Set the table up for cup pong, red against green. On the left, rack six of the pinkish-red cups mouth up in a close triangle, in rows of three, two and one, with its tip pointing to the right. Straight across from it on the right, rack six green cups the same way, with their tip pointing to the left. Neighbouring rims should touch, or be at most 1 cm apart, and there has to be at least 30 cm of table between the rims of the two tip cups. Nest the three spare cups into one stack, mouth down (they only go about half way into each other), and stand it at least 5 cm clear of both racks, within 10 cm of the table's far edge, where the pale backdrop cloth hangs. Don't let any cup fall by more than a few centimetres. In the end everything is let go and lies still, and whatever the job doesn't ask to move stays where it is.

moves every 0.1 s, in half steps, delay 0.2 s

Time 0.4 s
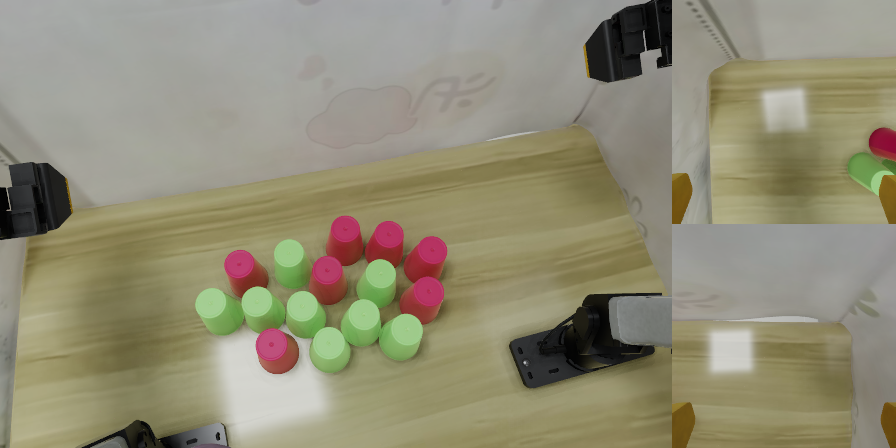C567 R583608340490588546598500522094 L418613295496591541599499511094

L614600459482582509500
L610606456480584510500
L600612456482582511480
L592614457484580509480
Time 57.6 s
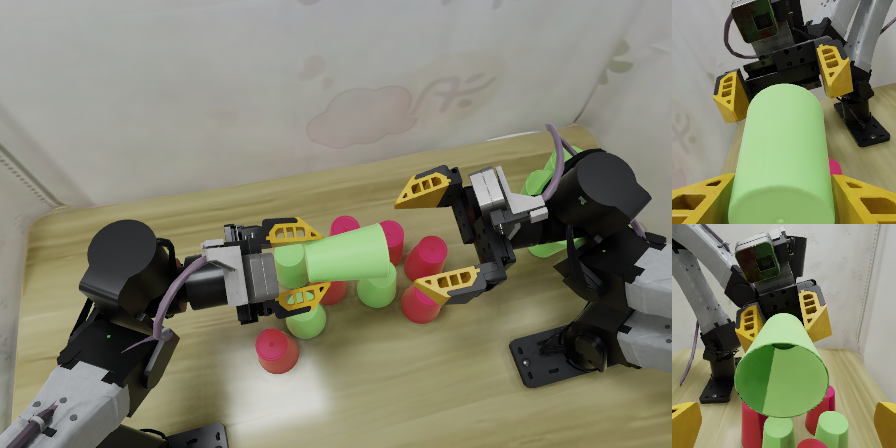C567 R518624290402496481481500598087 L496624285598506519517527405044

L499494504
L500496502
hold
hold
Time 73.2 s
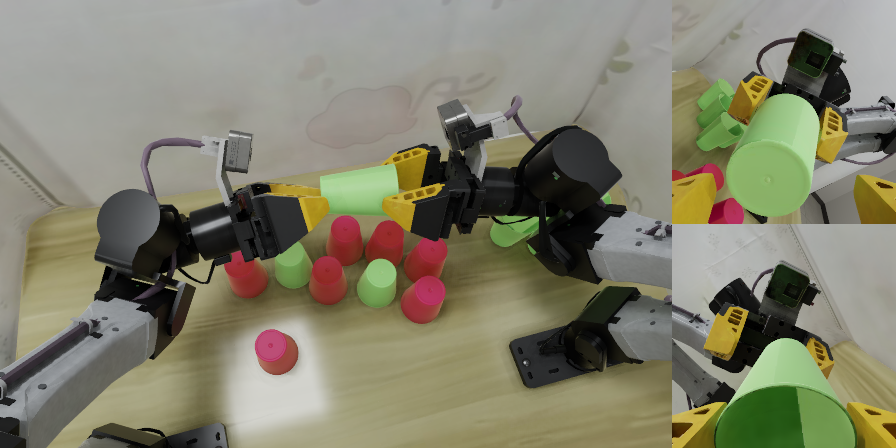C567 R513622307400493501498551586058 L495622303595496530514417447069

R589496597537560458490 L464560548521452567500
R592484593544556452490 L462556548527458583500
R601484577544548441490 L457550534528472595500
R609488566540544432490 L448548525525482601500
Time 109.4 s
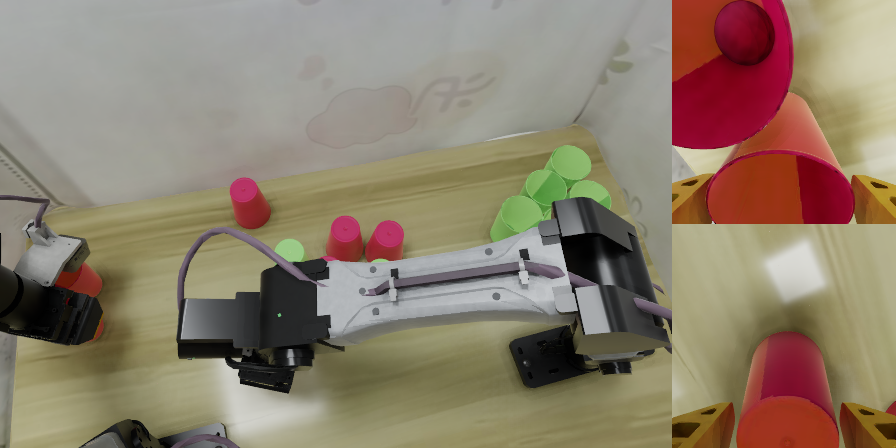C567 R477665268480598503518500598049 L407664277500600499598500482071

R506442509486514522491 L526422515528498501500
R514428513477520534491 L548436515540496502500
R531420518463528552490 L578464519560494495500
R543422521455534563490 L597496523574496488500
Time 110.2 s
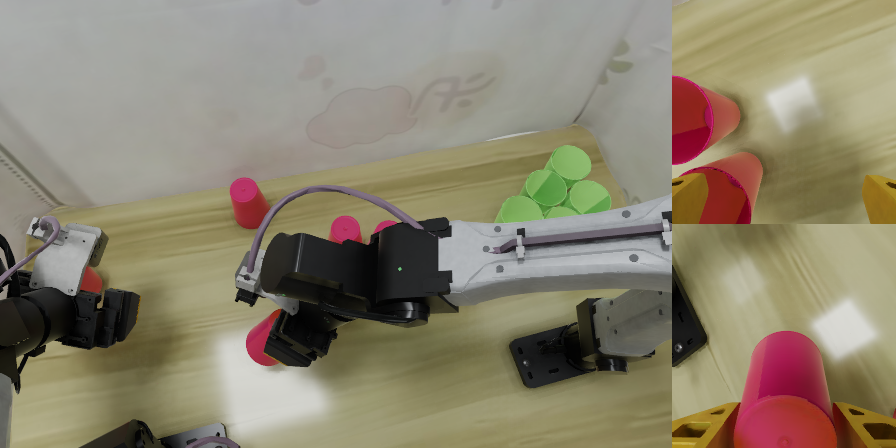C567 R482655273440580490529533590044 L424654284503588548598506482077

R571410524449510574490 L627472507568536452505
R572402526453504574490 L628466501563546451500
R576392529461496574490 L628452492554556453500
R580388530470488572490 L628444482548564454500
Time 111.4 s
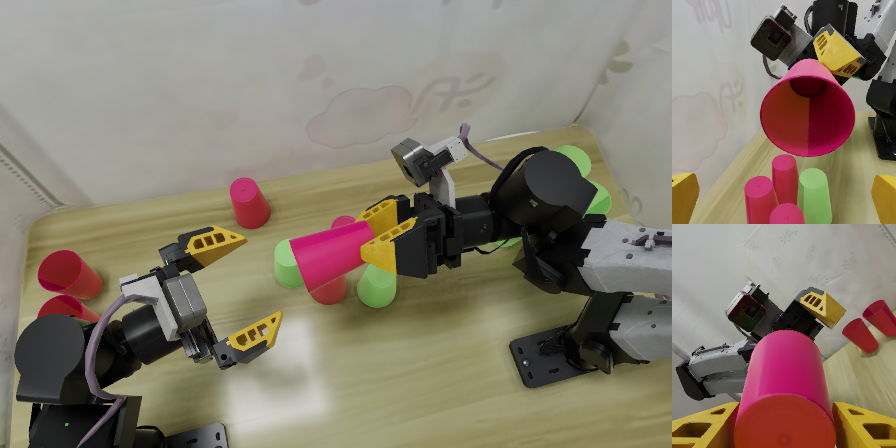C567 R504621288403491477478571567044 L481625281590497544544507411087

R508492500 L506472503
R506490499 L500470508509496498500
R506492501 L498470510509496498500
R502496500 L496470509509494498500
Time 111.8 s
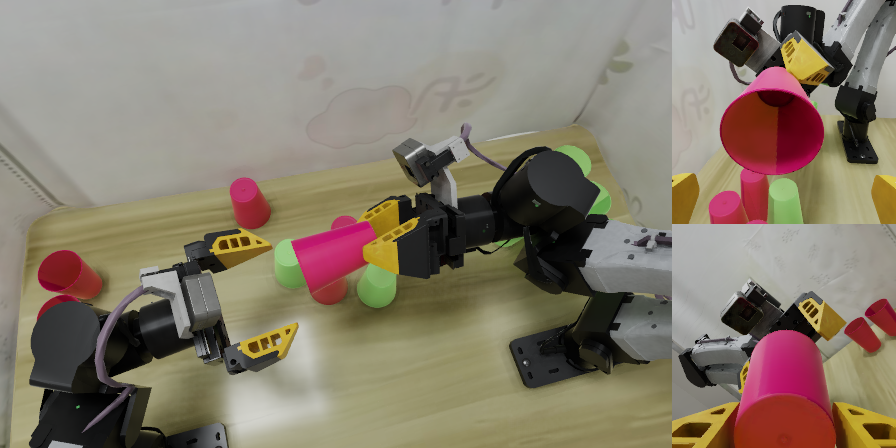C567 R505620288403491477477571567044 L485625279594497535535503406087

L496472509509494498500
L496470509511494498500
L497476507508496500500
L497484506506496499500
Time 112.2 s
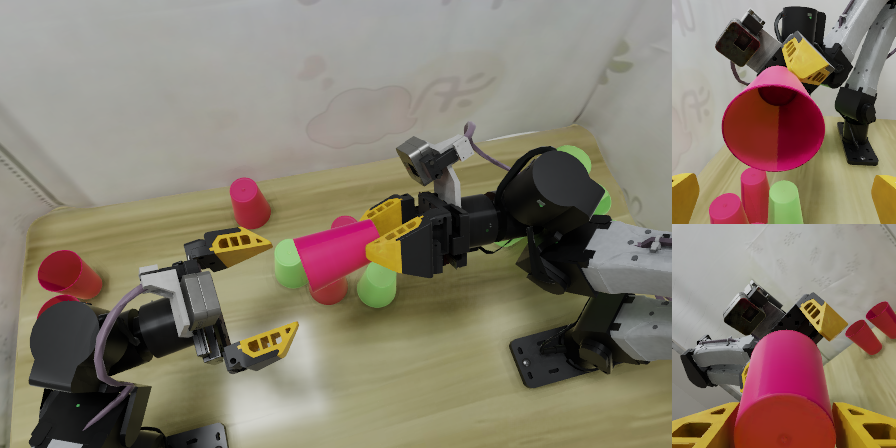C567 R505620288403490477477571567044 L485624279594496535535503406087

L497492504
L497498504
L497500504
hold
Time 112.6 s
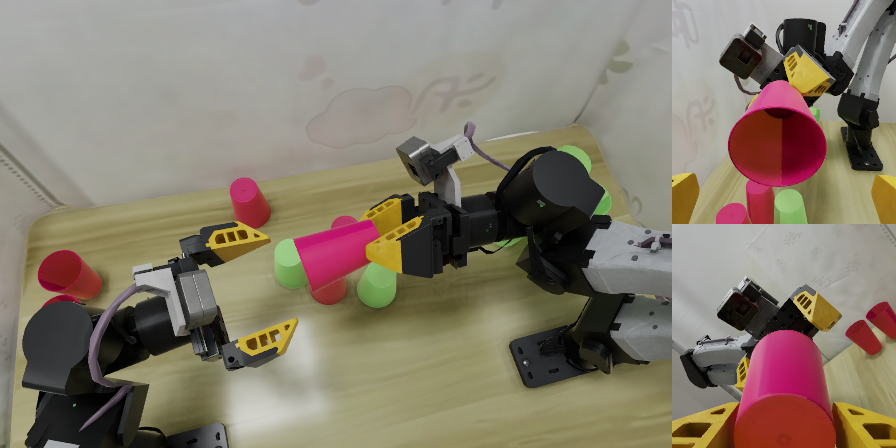C567 R505620288403490477477571567044 L485621280593495535535506407087

hold
L507500505502498502500
L512500511
L529498520
L540500526499496504500
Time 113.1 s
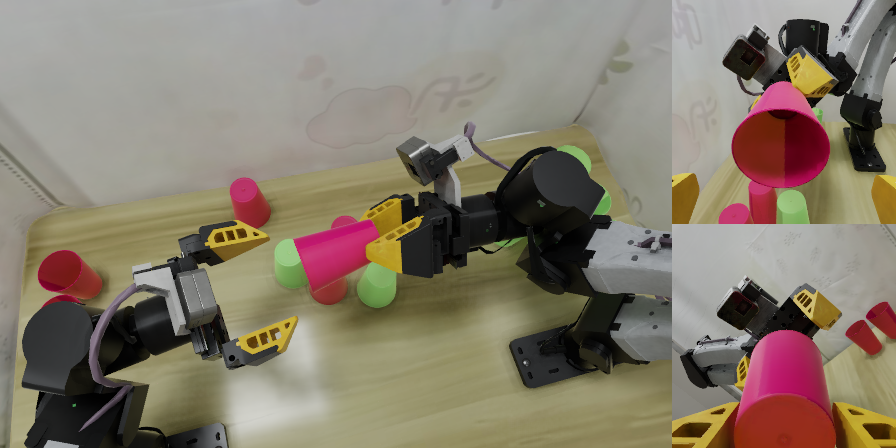C567 R505620288403490477477571567044 L485621280593495536536506407087

L542498526499494504500
L535498527500492502500
L520502520500492502500
L509504514
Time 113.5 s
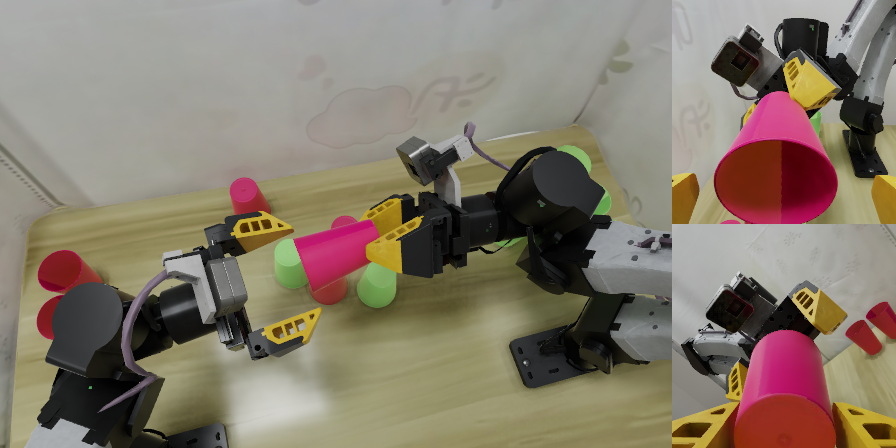C567 R505620288403490477477571567044 L492620282594496535535506407087

L502500509
L501500504
hold
hold
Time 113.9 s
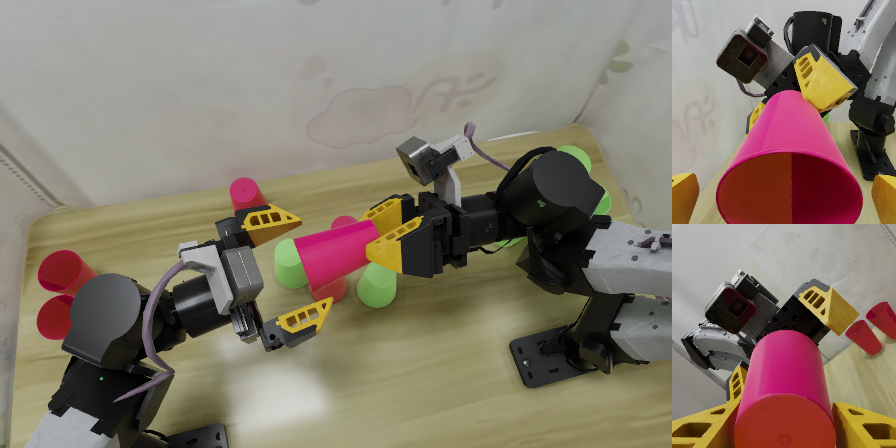C567 R505620288403490477477571567044 L494621285592497538538505408087

hold
L502498498500502500461
L502498498500502500461
L502498498500502500481
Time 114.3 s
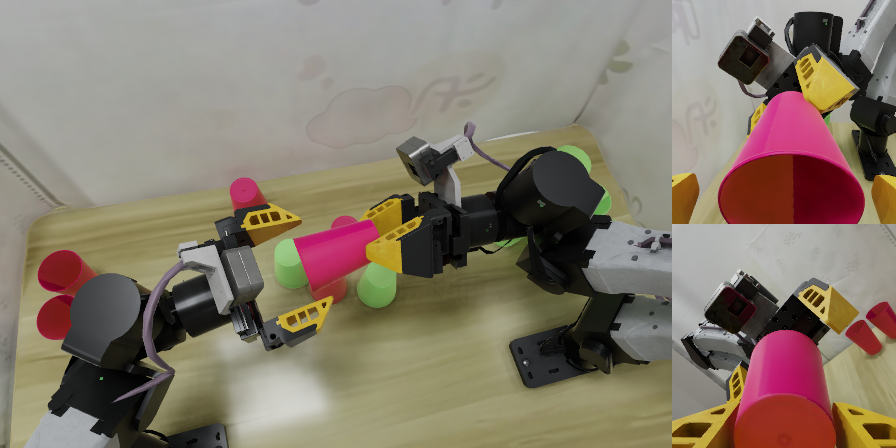C567 R505620288403490477477571567044 L494621285592497538538506408077

L500500500500500500490
L500498500500500500490
L500498500500500500490
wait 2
R508502502502498498526 L491500502500498502490
R516502503504498499526 L481502504499496504490
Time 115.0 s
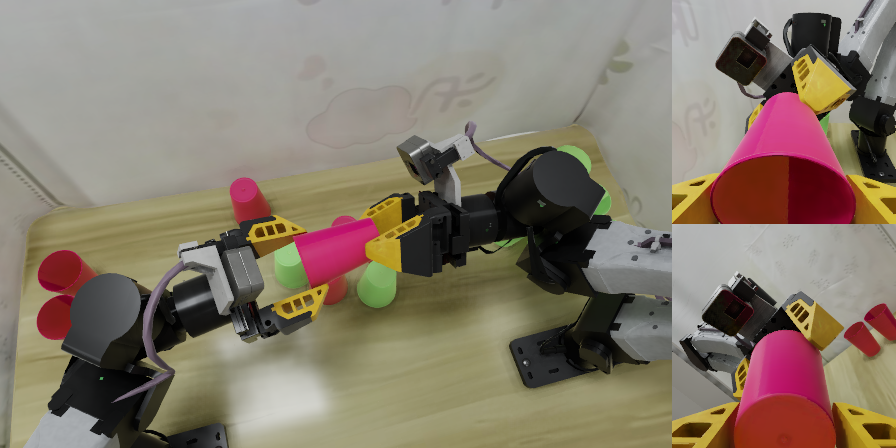C567 R505620289403490478478571567044 L494621285592497538538506408058

R506504503515498497516 L465506513500486512490
R491506502525500495500 L449504523502476519490
R465532491544500484500 L432498534506466534490
R445546481561496477500 L421498548507458548490
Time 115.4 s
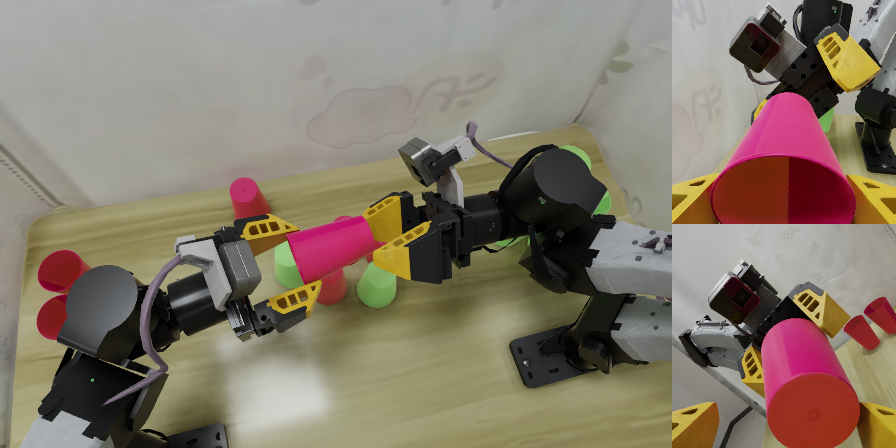C567 R506622288403494476479571567069 L491622286591504542542503409058

R438548482583492473500 L410498554510458565490
R438550496596492470500 L401500558511460578490
R452538515604486469500 L390502554507470587490
R462526529608480470500 L382514550498478595490
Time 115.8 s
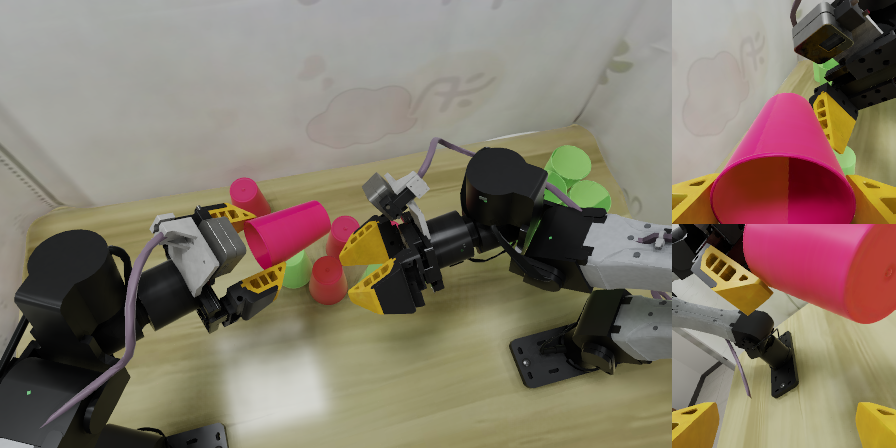C567 R501636282408522469488561579069 L479624291576531557557509418058

R480512549606472468505 L376522541487490597490
R494504560601466463505 L372522530481500596490
R511494578594458459500 L362524516472512590490
R524486586588452456500 L357530503461518586490
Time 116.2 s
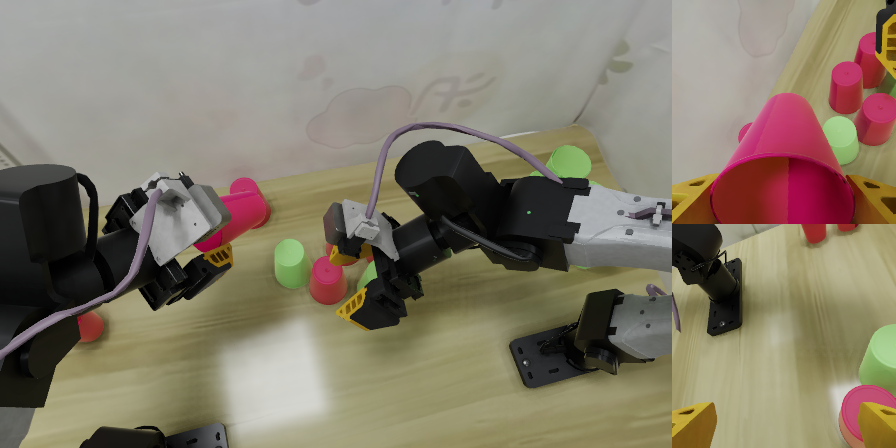C567 R499644282421555473489531594071 L464625296551563559558525423058

R541478602577446452500 L350530485453526574490
R559470617567442448500 L347534472444528567490
R559484615552446453500 L361546463445528550490
R553502604541446459500 L378556458450526537490
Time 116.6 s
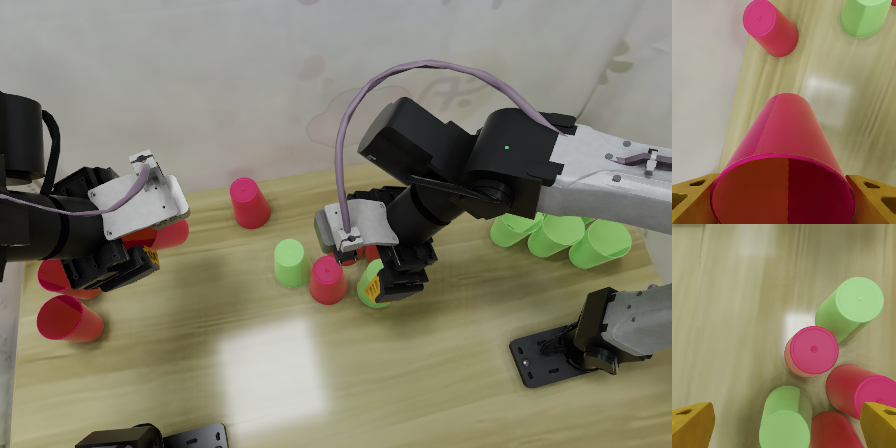C567 R508644293454587482468502595073 L440630296516594531541522411058

R543538570525460468500 L417558463465520522490
R533564541513474476500 L452554474477516512490
R523554519505484485500 L480540478485510505490
R518542510502492488500 L492536480488506500490
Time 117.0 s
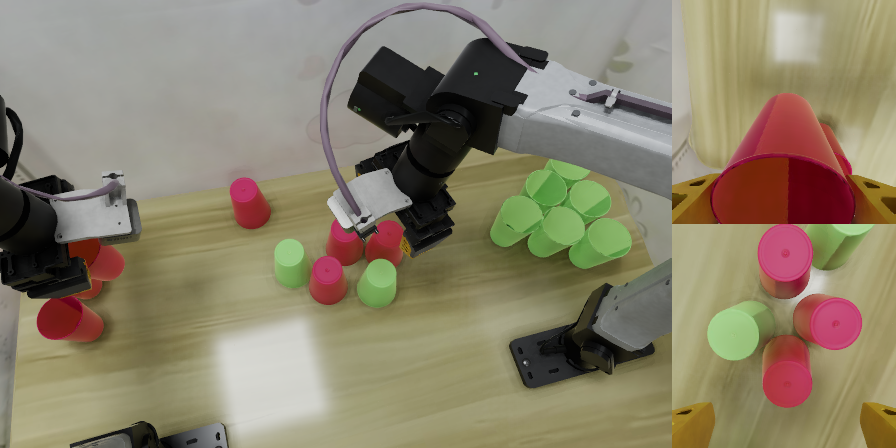C567 R516646305477597488447498585073 L422637292500600508529507404058

R510522510502496492500 L496528481490500498490
R508514510501500494500 L498526481490498498490
R506512509 L498524481490498498490
R506512509501502494500 L498524481491498496490
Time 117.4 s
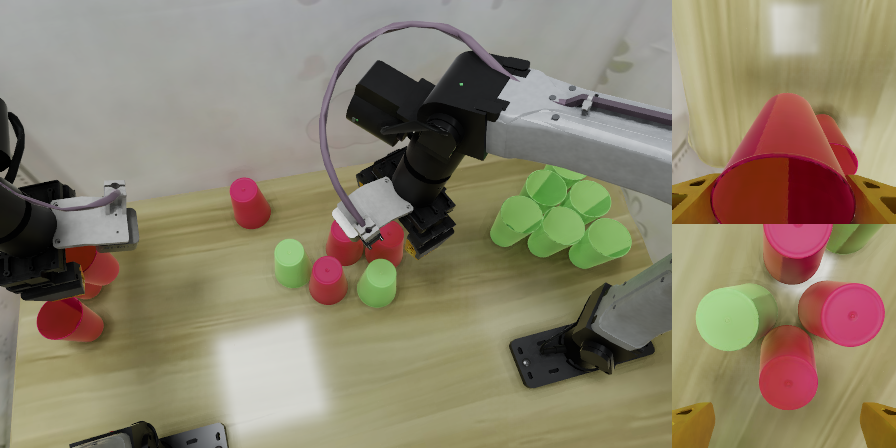C567 R518651306481598488442499582073 L421638291498600506524506403059

R506512509 L496518487493498497490
R508512510 L499512494
R507510507 L503506496
R505506505 L502504498
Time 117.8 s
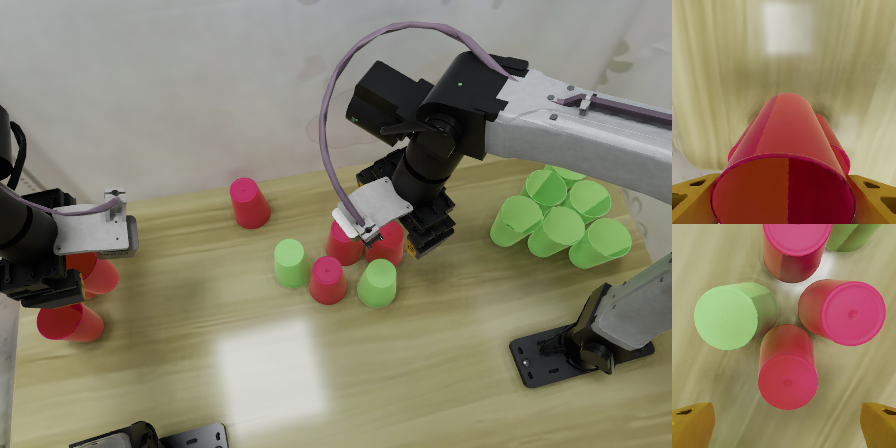C567 R518651306482598488443499582073 L420641289499600502525503403059

hold
hold
hold
hold
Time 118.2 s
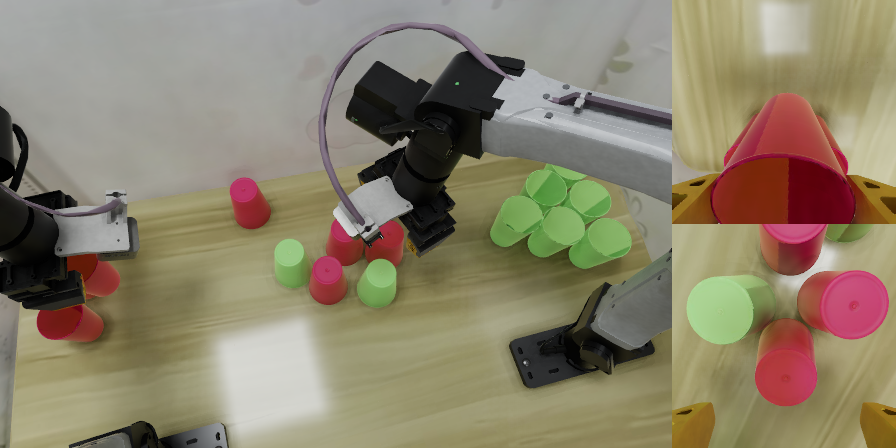C567 R518652307484598489443500582073 L420641289499600501525502403059

hold
R498510498 L500510502
R496520497 L500520502502500500490
R495540495 L496548501
R495556495 L494568499
R498558491 L493582493
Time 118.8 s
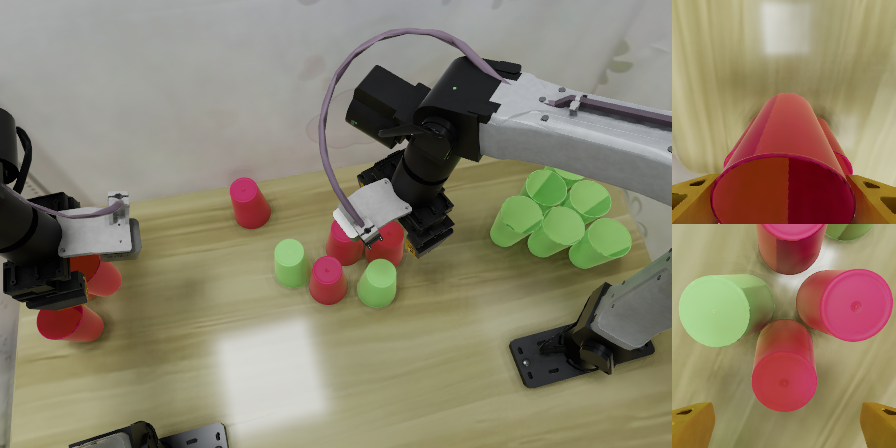C567 R518655307483598490443499582073 L420644290499600502525502403059

R500554490 L492586490
R500532492 L494568491
R500514492 L498550491
R497502493 L499526496
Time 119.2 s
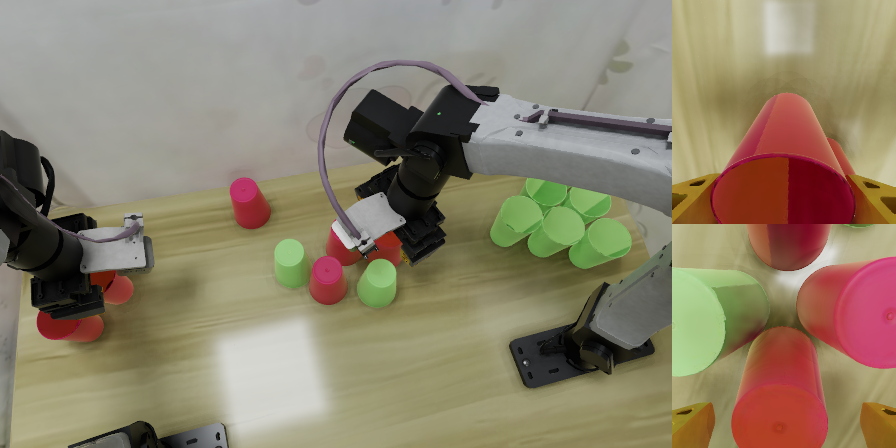C567 R518664307484598489443499582073 L418659289498600503525503403059

R495500495 L500514498
R497498495 L500504500
R497498495
R497498495
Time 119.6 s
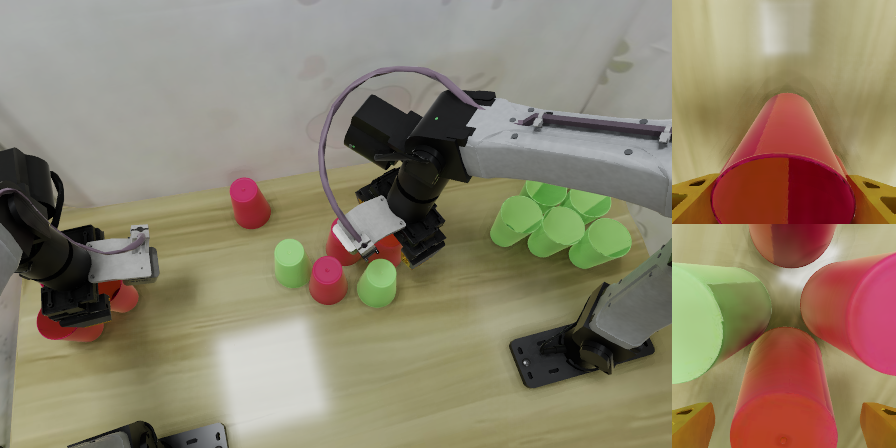C567 R518666307484598489443500582073 L418664288498600502525502403059

R497498495
R497498495
hold
hold
hold
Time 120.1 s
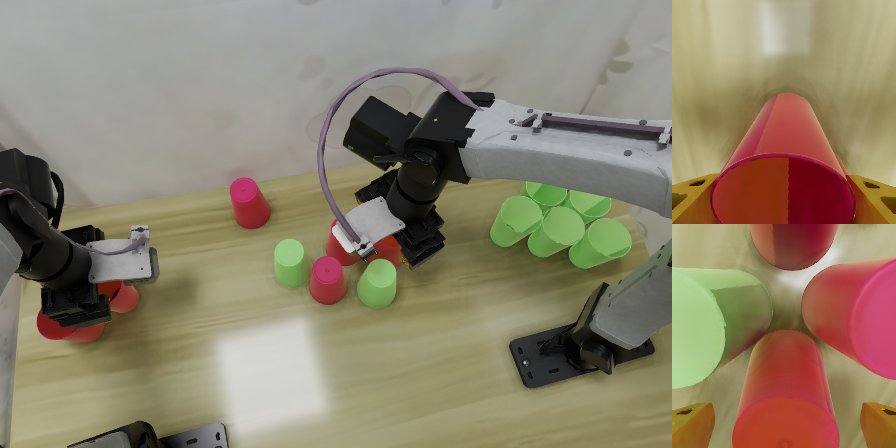C567 R518666307484598489443500582073 L418664288498600502525502403059

hold
R500498500500498500461 L498478512506500501520
R500498500500498500461 L494458521510498502520
R490468508503498505482 L504430523514496501513
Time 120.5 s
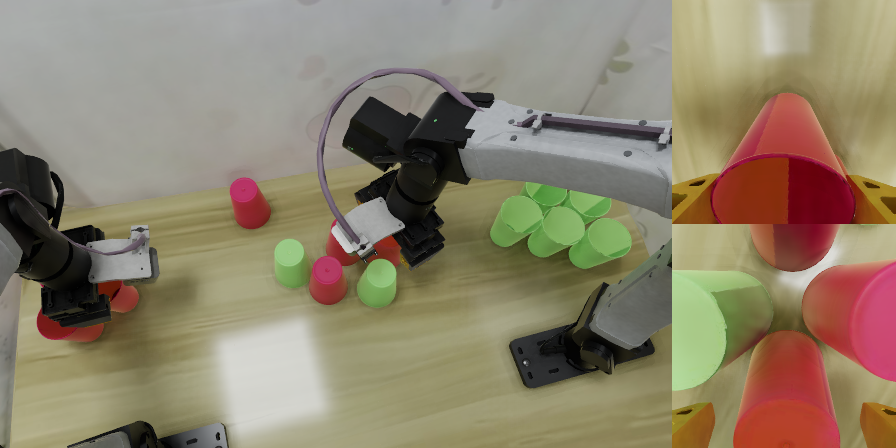C567 R518666307484598489443500582073 L418664288499600502525502403059

R479436514506498509490 L516408522517494497500
R477392514508500514490 L550424504526486491500
R478364510507500516490 L581448491535478487500
R493368505504510519490 L618484478547468470500
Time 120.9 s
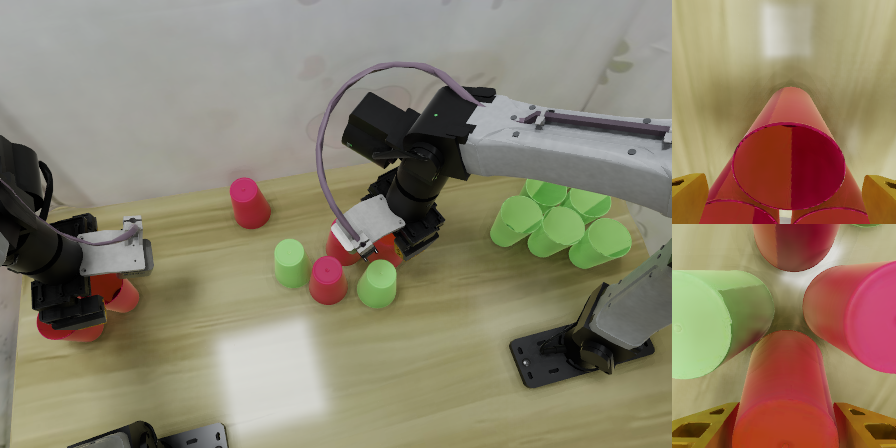C567 R518662307485598488443501582045 L419657289500600505526505404077

R500384502501522527490 L640516472552460455500
R502416500498540540490 L647522470548456434500
R497436504496554552490 L647518470542456421500
R500460500488562563490 L636504472530460408510
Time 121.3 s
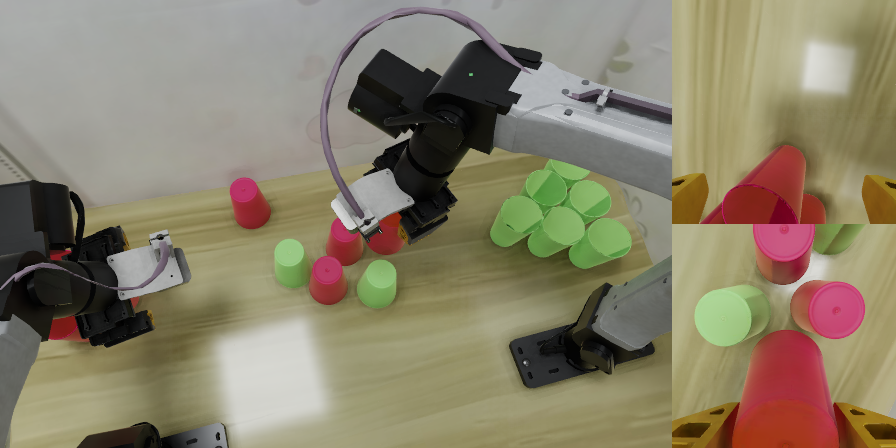C567 R517646307477597491448495585045 L436656287510594534538528412077

R503478493477564565490 L628494470520464400510
R503482484468560569490 L616478472507472393506
R500480480461556572490 L609470472497480389500
R497472475454546577490 L597456472487488389500
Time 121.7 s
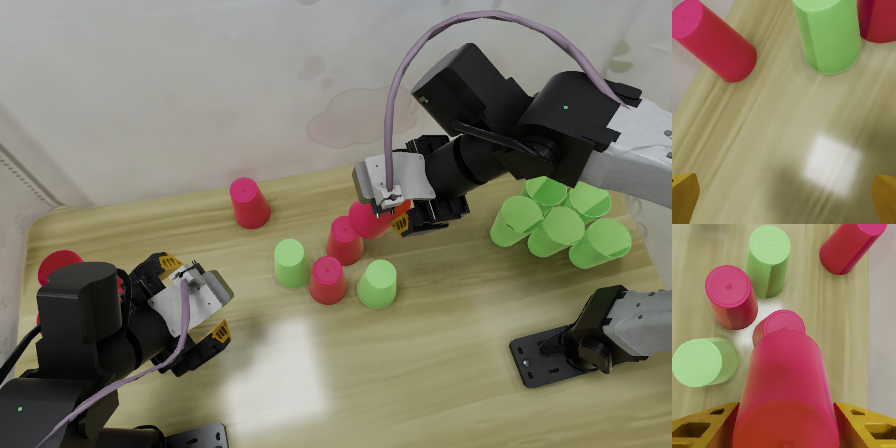C567 R516640309443582504479480596045 L456657284538570560563528427087

R495470473448536579490 L589448471479496388500
R493468464442520576490 L576432474471504390500
R492466456439508574490 L569424473462514393500
R486462446436490567490 L556404474455522397500
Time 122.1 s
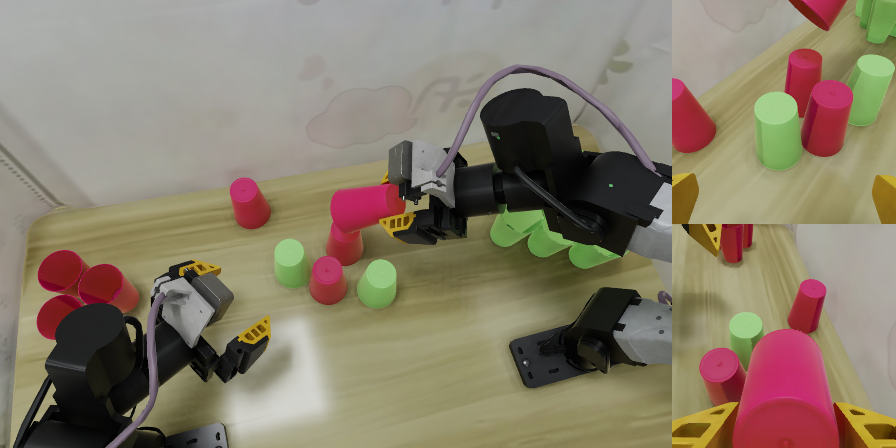C567 R513637308416554512507487599045 L469650283563541566573500431087

R486460438436478559490 L546390472450530401500
R481456433436464547490 L541386477447536416500
R477460430436454536490 L534394482444538432500
R475462432444450526490 L526426493450528452500
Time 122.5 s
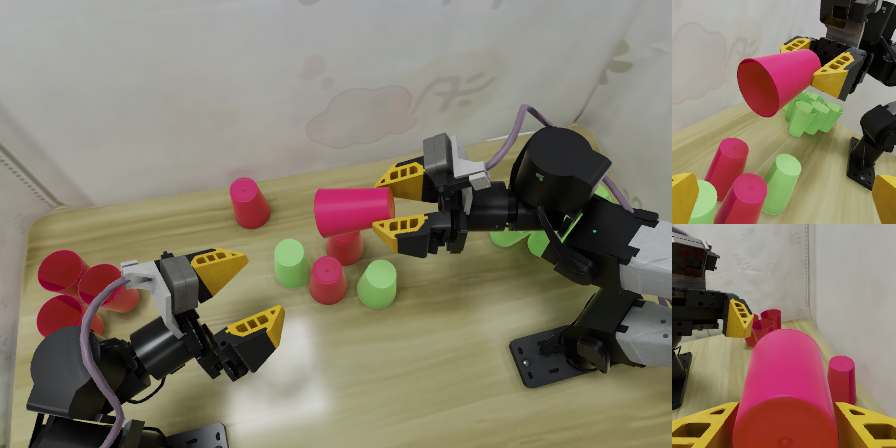C567 R510627302401512504506510599045 L478631281582504557554462425087

R478466437450448517490 L520438502466518467500
R485482454460462504490 L514460503479510482500
R489492471470474498490 L510468500488506489500
R494490487482486499490 L507466497500502492500
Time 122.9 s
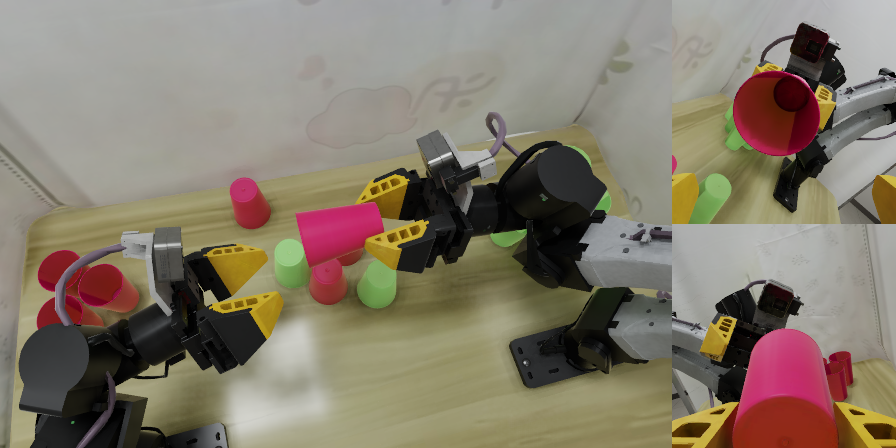C567 R505618291403486478475532591044 L482621281589492545529432432087

R497488495492494500490 L505464497503502494500
R498486500 L505464497505502495500
R498486502 L504466499505500495500
R498486502 L502472498
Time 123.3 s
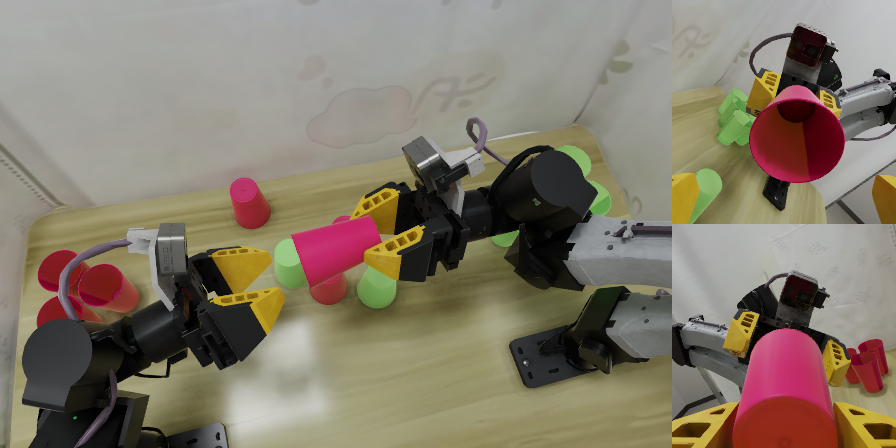C567 R504619288405485472469542585044 L483621281589492545526429435087

R498486502 L500482500
R498486502 L498488502
R498488502 L500494502
R498492502
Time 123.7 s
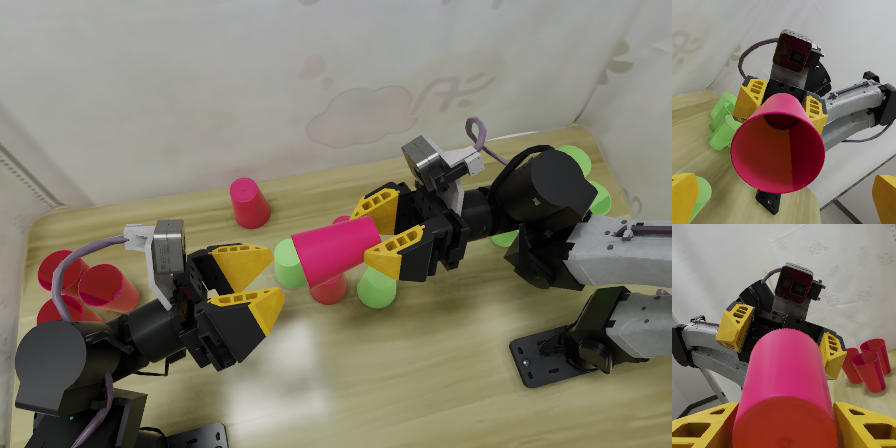C567 R504618288405485472468542585044 L484618280590490543524429433087

R500496500
hold
hold
hold
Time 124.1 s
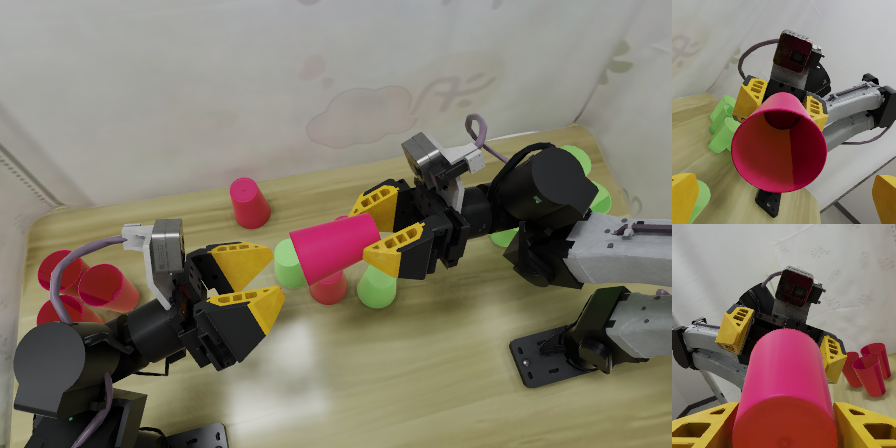C567 R504617288405485472468541585044 L484617280589489544524430433087

hold
L507502505502502502500
L513500509
L529502518
L540502524504500503500
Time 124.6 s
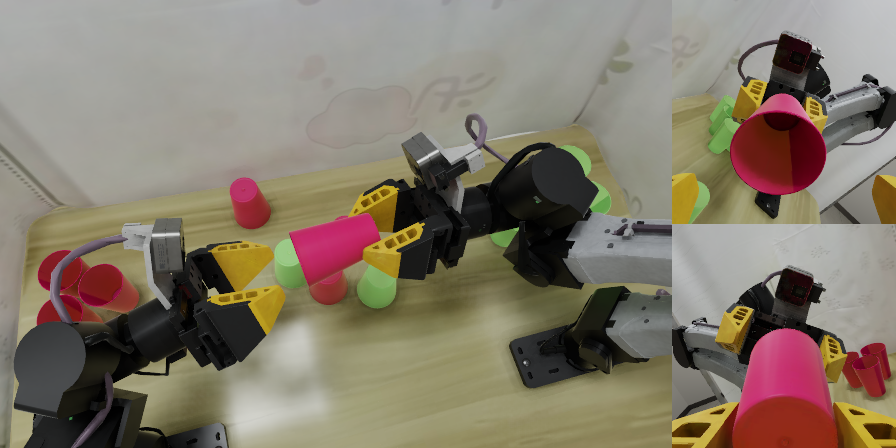C567 R504617288405485472468541585044 L484617281589489543524429433087

L541504528
L535504529502494502500
L520502520502494502500
L508500514504494503500
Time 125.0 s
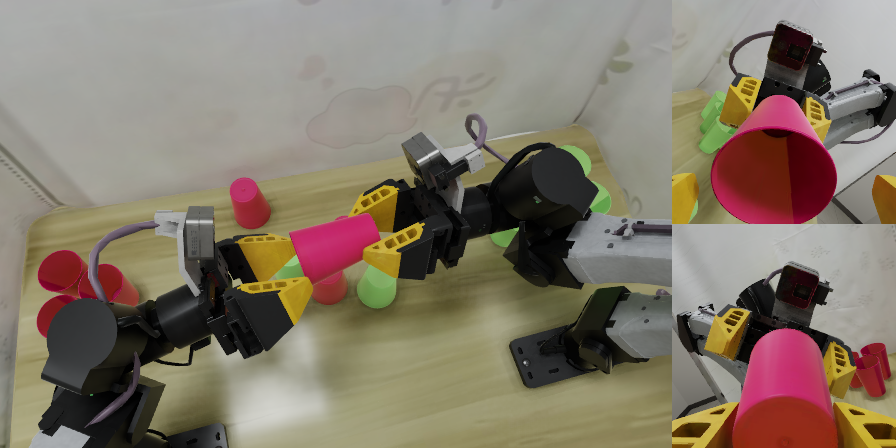C567 R504617288405485472468541585044 L491617283591490540522429433087

L500500510504496501500
L499500506
hold
hold
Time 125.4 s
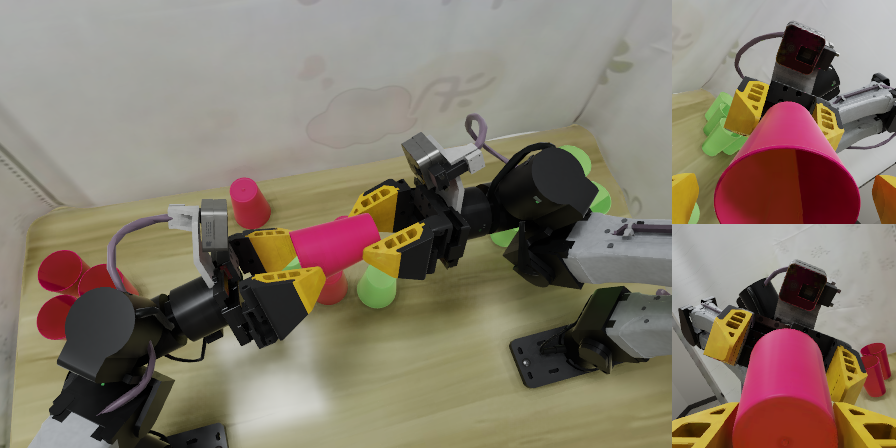C567 R504617288405485472468541585044 L493617285590491542523428435087

hold
hold
hold
hold
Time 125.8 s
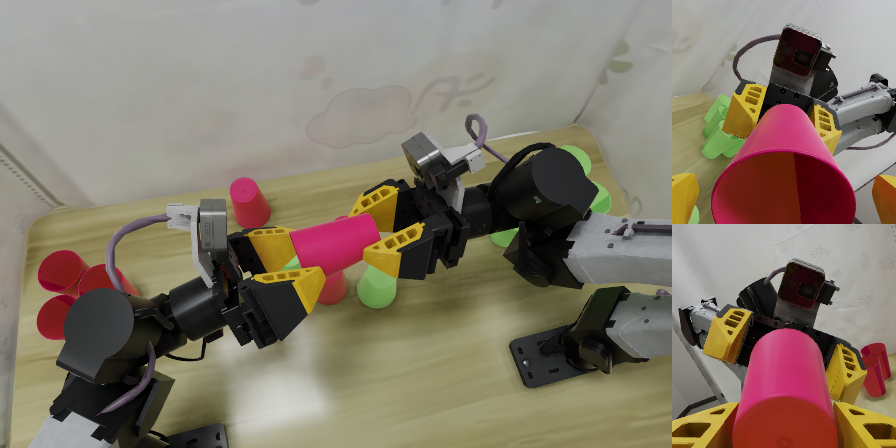C567 R504617288405484472468541585044 L493617285590490542523429434087

hold
L502502498500500500460
L502502498500500500460
L500502500500500500481
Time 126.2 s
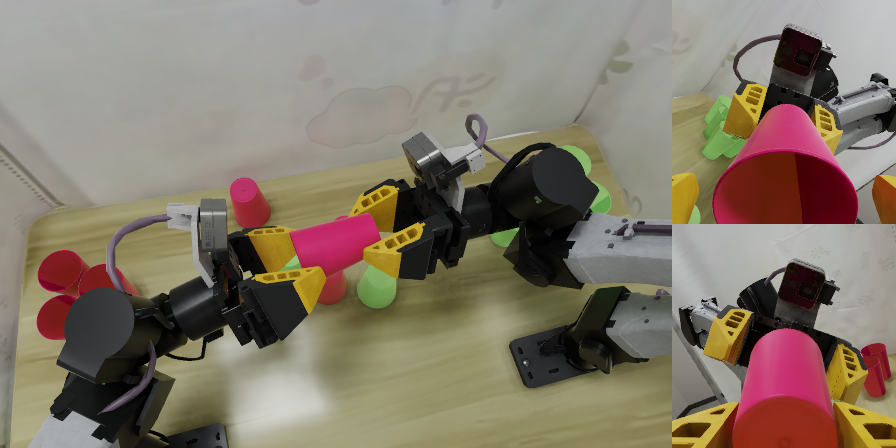C567 R504617288405484472468541585044 L493617285590490542523429433077

L500502502500498502490
L500502500500500500490
L500502502500500500490
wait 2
R511512504496500497526 L492504500498498502490
R524522511493502495526 L481506502495496503490
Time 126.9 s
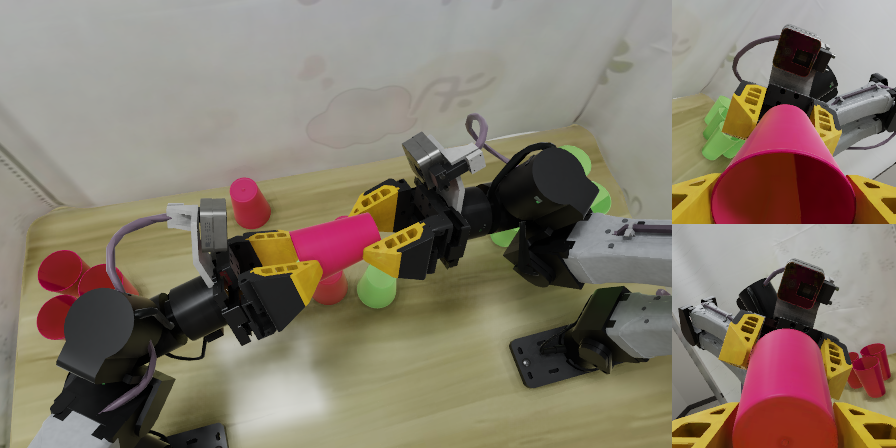C567 R504617288405484472468541585044 L493617285590490542523430433059

R528522524482506486515 L464510509486486508490
R525520538471510480500 L448506514484478509490
R511520537455514471500 L437498520479466514490
R498526532442516462500 L428494527474458519490
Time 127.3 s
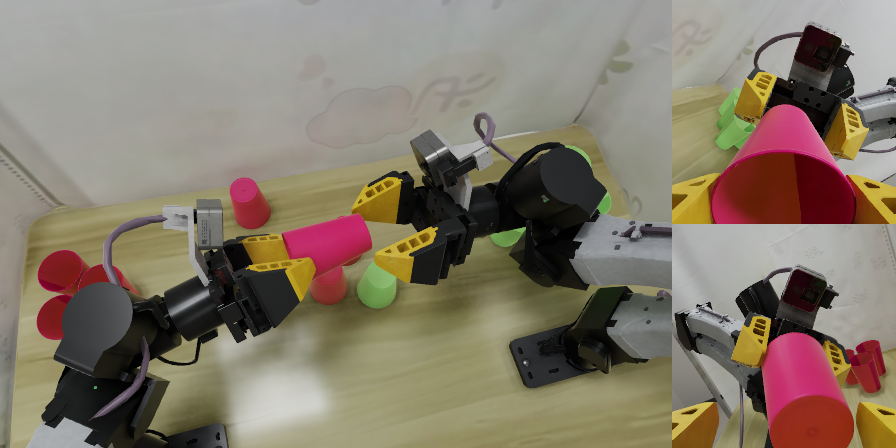C567 R506618290404486475471545585069 L490621286588498547530425441059

R485526536437522457500 L417496527468450526490
R477514544439530456500 L409496529467446532490
R473512544443536450500 L398500523462446539490
R475516544445538446500 L390506519459446545490
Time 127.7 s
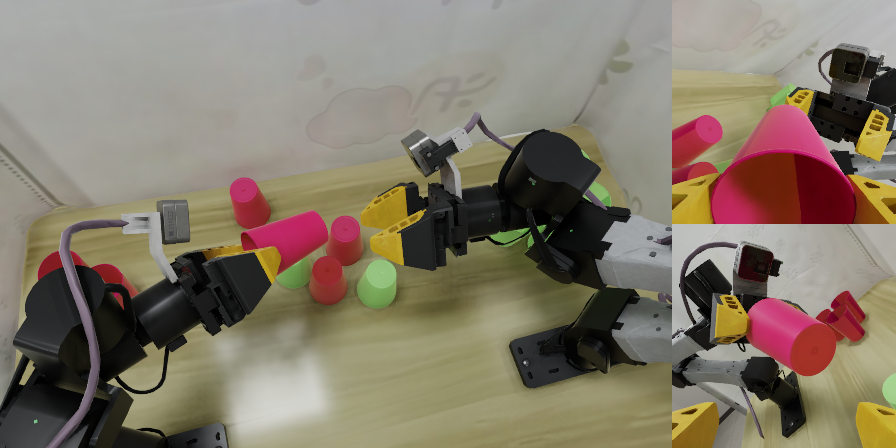C567 R507625294401503483490572569069 L480624288578519560547419465059

R477512546452540444500 L384510510456448548490
R476514548455542440500 L382516501451452552490
R479522547460542435500 L376518486447456551490
R481526545464542432500 L372520477443458550490
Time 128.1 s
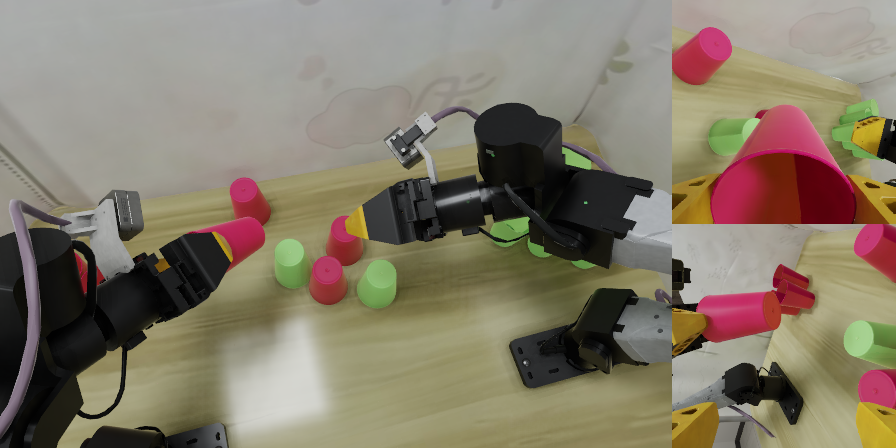C567 R505631298406534493529587539069 L464627289551555566570429506059

R485526544471542427500 L369522460439460549490
R485524544476542424500 L368522448436462547490
R489524545485540422500 L378538435435466538490
R489524545491538421500 L390554428437470530490
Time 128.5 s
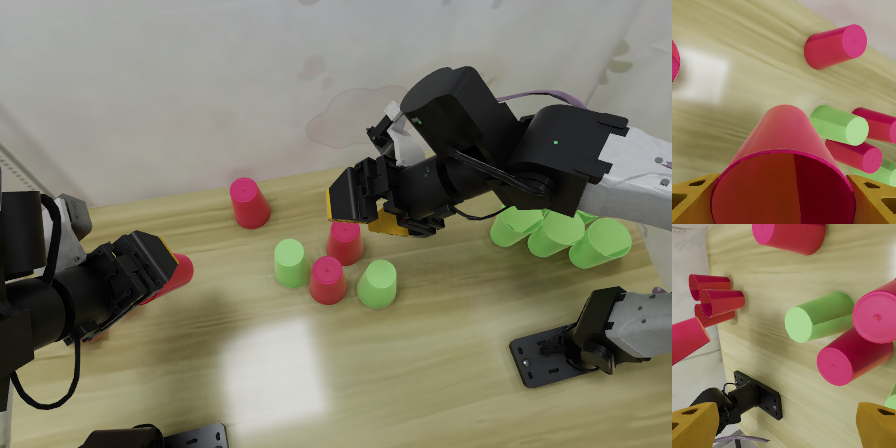C567 R503636302433574496574567508069 L443632282515590542579463550059

R494530542499534422500 L419550443455480522490
R496538542505530423500 L446536463472488517490
R500558533506524436500 L472526474484494509490
R499574526508518451500 L485522481489496504490
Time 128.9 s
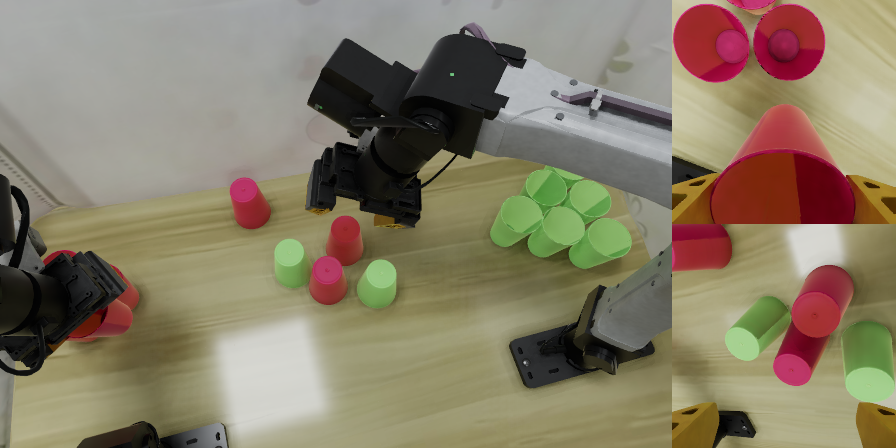C567 R503639305474596495596526491069 L427639275496599514573493568059

R500570518506512471500 L493520484491496502490
R499556514505508485500 L497518485492496500490
R504536511504506491500 L497518485494496499490
R509532504500504490500 L498516487494496499490
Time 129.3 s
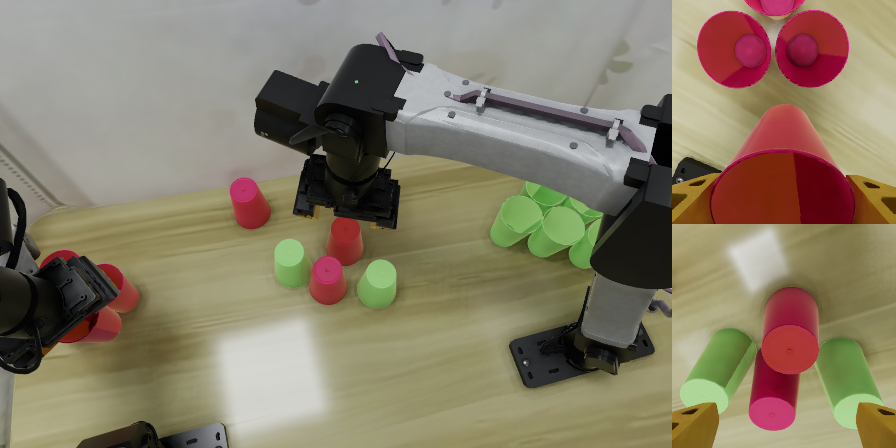C567 R502648308495600499599504485069 L424640273493599511573497569059

R512528500498504489500 L498516487494496499490
R510526500498504489500 L500510490496496499490
R510526500498504489500 L500506492
R510526500498502489500 L499504496
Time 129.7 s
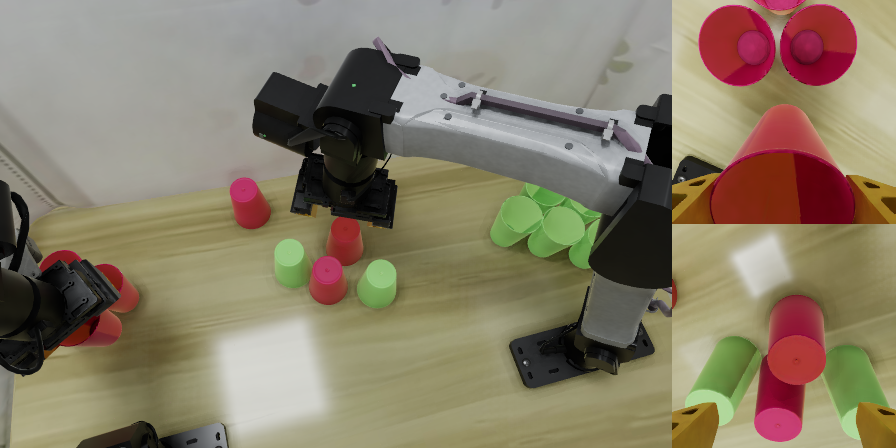C567 R501649308495600501599505483069 L424641273493599509572499569059

R510524500498502491500
R506518499497502493500
R504508499
hold
